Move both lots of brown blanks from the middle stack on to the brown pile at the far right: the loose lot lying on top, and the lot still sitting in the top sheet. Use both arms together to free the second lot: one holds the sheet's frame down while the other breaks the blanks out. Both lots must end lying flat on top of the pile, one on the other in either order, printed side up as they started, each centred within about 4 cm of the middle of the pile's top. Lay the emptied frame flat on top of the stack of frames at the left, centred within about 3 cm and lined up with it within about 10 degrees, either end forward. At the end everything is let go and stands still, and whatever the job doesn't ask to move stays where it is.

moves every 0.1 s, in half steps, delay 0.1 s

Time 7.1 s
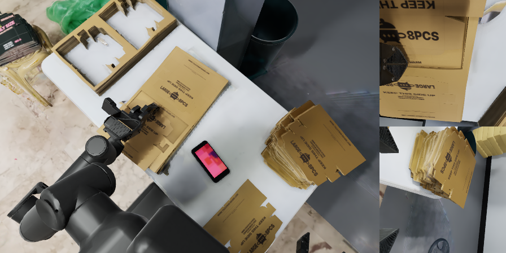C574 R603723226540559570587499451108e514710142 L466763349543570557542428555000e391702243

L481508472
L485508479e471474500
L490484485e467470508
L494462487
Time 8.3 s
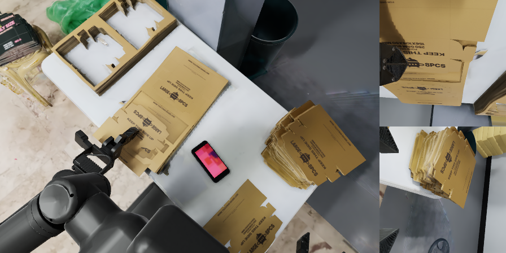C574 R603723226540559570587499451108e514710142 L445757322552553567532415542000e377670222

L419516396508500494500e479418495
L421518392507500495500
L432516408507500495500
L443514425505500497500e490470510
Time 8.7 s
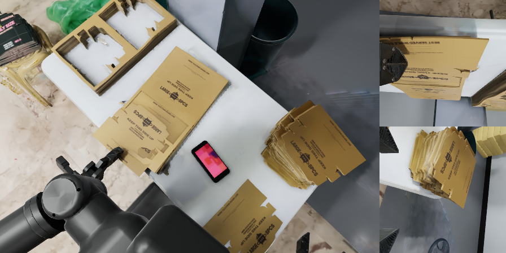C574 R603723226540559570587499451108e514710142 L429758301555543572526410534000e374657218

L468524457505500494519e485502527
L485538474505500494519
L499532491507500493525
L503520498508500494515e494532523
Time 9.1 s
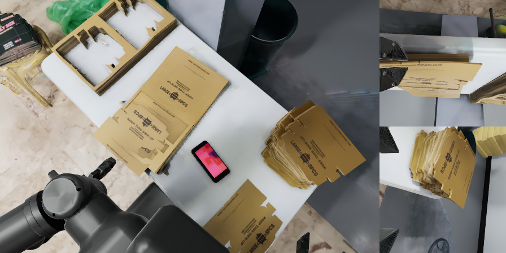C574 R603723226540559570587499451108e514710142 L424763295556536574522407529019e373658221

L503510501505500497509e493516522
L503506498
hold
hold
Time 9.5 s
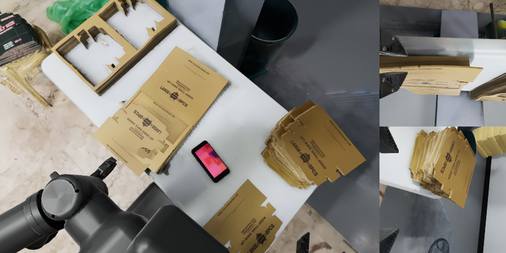C574 R603723226540559570587499451108e514710142 L425764295557534575521406527027e372661224

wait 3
L490502507500506500500
L480502514500514500500
L494502526501510502500
L512504531
L527502532
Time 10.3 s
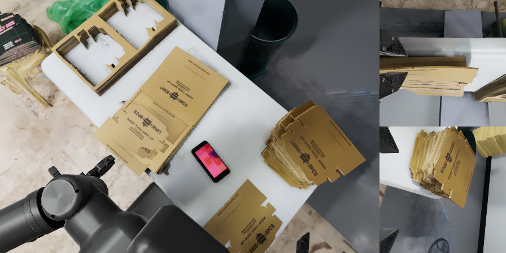C574 R603723226540559570587499451108e514710142 L424765298561535571523406526027e371661228

L529500536
L524500532
L522500529
L514500520
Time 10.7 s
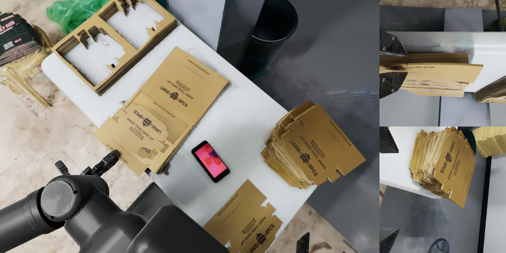C574 R603723226540559570587499451108e514710142 L428766303561535571522406526027e371664229

L510496515
L503496508500500500481
L502492506502500499481
L501490504507500495477
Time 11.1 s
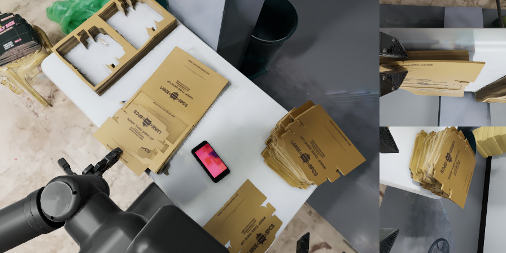C574 R603723226540559570587499451108e514710142 L430765305561533572522406525014e371666229

L500492500510500490487
L499478498519500485489
L498460497525500480491
L498452497527500476494
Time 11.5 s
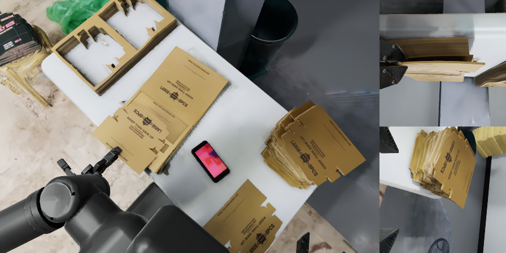C574 R603723226540559570587499451108e514710142 L430758306564515575510401511003e372669229

L498452497527500476500
L500470500517500486500
L501494502
hold
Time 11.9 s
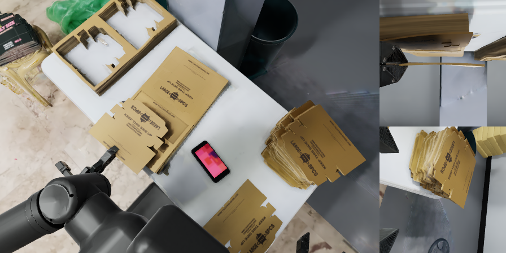C574 R603723226540559570587499451108e514710142 L430753305565500576500400500003e374672229

hold
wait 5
L530482508500510500498
L557468516500518500498
L590450525500526500498
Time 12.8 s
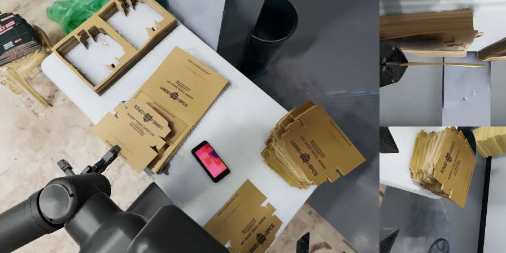C574 R603723226540559570587499451108e514710142 L436750307569500572500400500003e373671231

L609448527500530500498
L625452523502528499498
L629464518503524501498
L634468515502520499498
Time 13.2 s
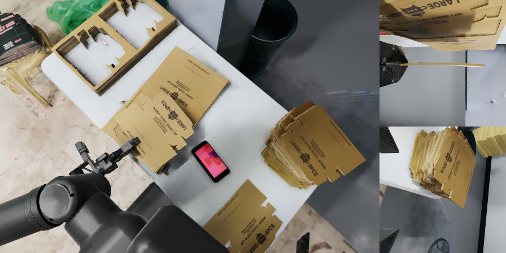C574 R603723226540559570587499451108e514710142 L459743311582502558502400501003e371672238

L636468514502518499498e517550525
L637470512501518497498e524560525
L637468512501518497498
L637468512502520499498
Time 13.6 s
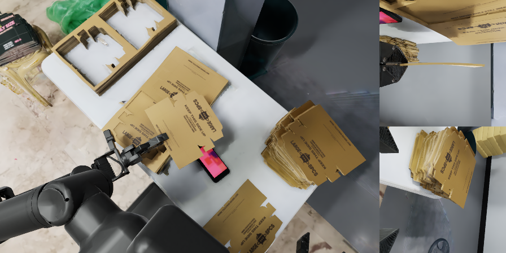C574 R603723226540559570587499451108e514710142 L486739313588503547503400501003e375683245

L639468511502520499498
L639470509501518497498
L640470506501518497498
L638474500501516497498
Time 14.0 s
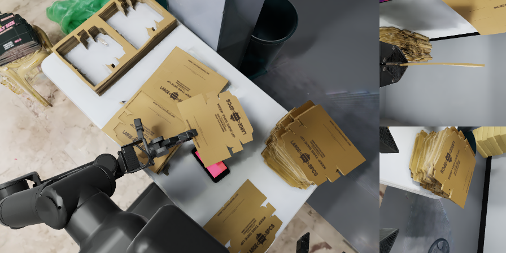C574 R603723226540559570587499451108e514710142 L513735315594504535504400501003e385697254

L637476498502514499498e586574533
L637480488500512500498e595570525
L635480487500510500498
L633484479500510500498
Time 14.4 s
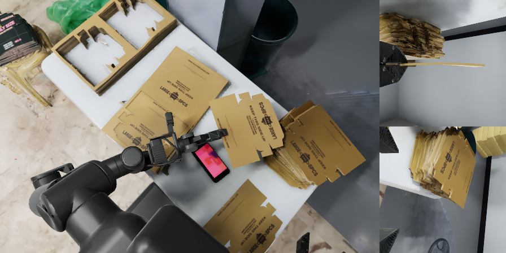C574 R603723226540559570587499451108e514710142 L539732313596506526505400501003e402710261

L636486475500508500498
L635488468500508500498
L634488466500508500498
L634490466498506501498
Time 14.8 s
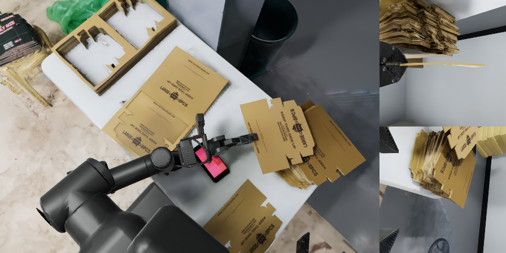C574 R603723226540559570587499451108e514710142 L566731306598507521507400501003e423717264

L633492464498506501498
L626494464e606500531
L618500470499504503498e601492537
L585514475501506504498
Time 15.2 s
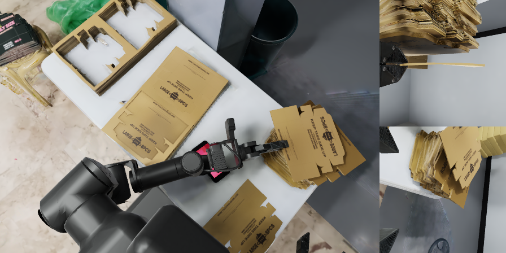C574 R603723226540559570587499451108e514710142 L591731300598509518508400502003e443719267

L553526485499504506498
L525538497
L519532496499500503498e518492529
L509518499e508494529
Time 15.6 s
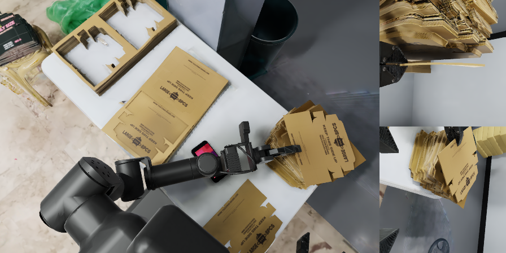C574 R603723226540559570587499451108e514710142 L598736298598511516511401502003e452718270

L504506499
hold
hold
hold
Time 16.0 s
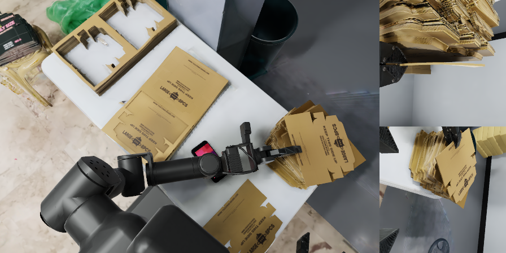C574 R603723226540559570587499451108e514710142 L599738298598511516511401502003e453717273

hold
L501500502497500517514
L504500502494500531507
L506494501495500532513
L507494503495498532509e523484540
L508490502494500531517e530478550
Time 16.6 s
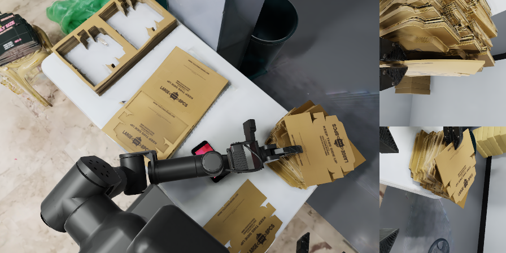C574 R603723226540559570587499451108e514710142 L600739298592535516534406507015e455716276

L507492500497502534512
L483494497499500520508
L461496493
L430508490e433508522
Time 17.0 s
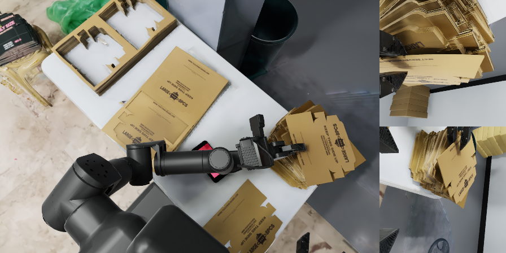C574 R603723226540559570587499451108e514710142 L597737298587548515547412507027e456713282

L416508487e417506523
L395510502499498503500
L379516515496496505500
L367518533497492507492
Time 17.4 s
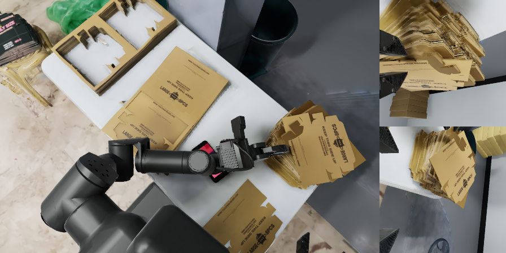C574 R603723226540559570587499451108e514710142 L578738299586549516548413509027e438714285

L366514534497492507492
L365516532497492507490
L364516535497492507494e376468486
L366516534497492507492e378458482
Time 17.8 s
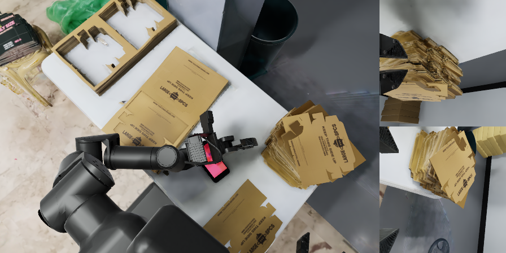C574 R603723226540559570587499451108e514710142 L552740306583552520550415512017e414709286

L364516535497490507494
L364516535499492506493
L363516534498492508500
L362520532498490508500
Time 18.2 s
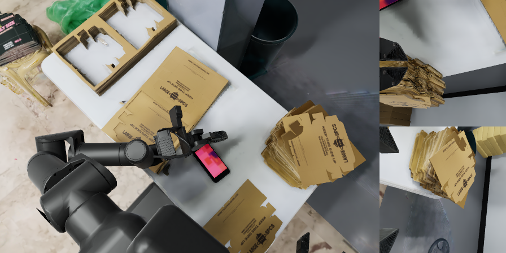C574 R603723226540559570587499451108e514710142 L525742314580555525552416517008e391695286

L364518528498490508500e407390496
L361524523497490509492e418386486
L359522521497490509492
L358526515495488511500
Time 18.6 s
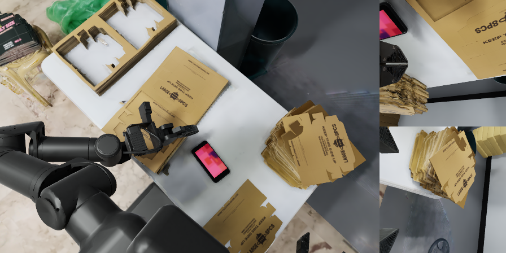C574 R603723226540559570587499451108e514710142 L499744321576557530553418522000e375674282

L358528513495484511500
L357528511495482511500
L355528512495480511500
L355528512497480509500
